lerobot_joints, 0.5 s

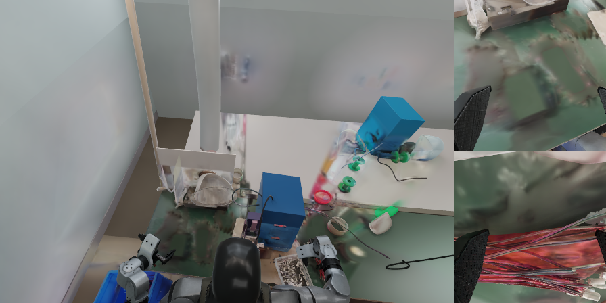R joints -26 -72 34 22 -21 -9 64, 223 -358 19, 2 -13 -99, 99 14 0, 82. L joints 22 40 71 -47 -21 71 -81, 163 269 188, 73 -36 -59, -41 -91 5, 82. Camera -101 33 1047, 66 4 -75, 9 -100 3
{"right_j1.pos": -26.4, "right_j2.pos": -72.2, "right_j3.pos": 34.0, "right_j4.pos": 22.1, "right_j5.pos": -21.1, "right_j6.pos": -9.1, "right_j7.pos": 64.3, "right_grip.pos": 99, "left_j1.pos": 22.4, "left_j2.pos": 39.9, "left_j3.pos": 71.3, "left_j4.pos": -47.4, "left_j5.pos": -20.7, "left_j6.pos": 70.6, "left_j7.pos": -80.6, "left_grip.pos": 100}

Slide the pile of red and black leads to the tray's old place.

{"right_j1.pos": -31.0, "right_j2.pos": -68.0, "right_j3.pos": 34.9, "right_j4.pos": 29.8, "right_j5.pos": -23.3, "right_j6.pos": 0.1, "right_j7.pos": 67.5, "right_grip.pos": 100, "left_j1.pos": 22.4, "left_j2.pos": 39.9, "left_j3.pos": 71.3, "left_j4.pos": -47.4, "left_j5.pos": -20.7, "left_j6.pos": 70.6, "left_j7.pos": -80.6, "left_grip.pos": 100}
